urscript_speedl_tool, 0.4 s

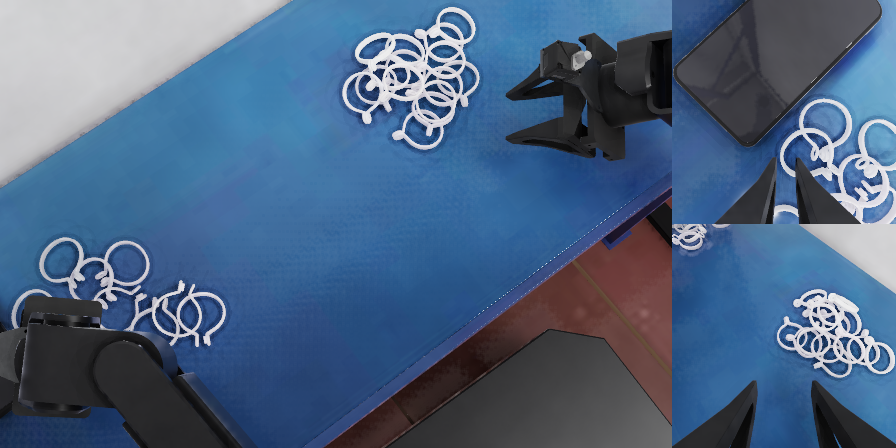R 176 797 322, -76 65 5, 5 -2 100, 41. L -270 857 104, -33 93 16, 8 -14 99, 14. Base. Camera 885, 0 97 26, 100 0 0

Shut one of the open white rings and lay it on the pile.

speedl(in_tool([0.021, -0.030, 0.024, -0.02, 0.03, -0.16]), a=5) # right
rq_move(151) # right
speedl(in_tool([0.001, -0.007, 0.035, 0.02, 0.00, -0.01]), a=5) # left
rq_move(218) # left
set_base([0.000, 0.000, 0.000])
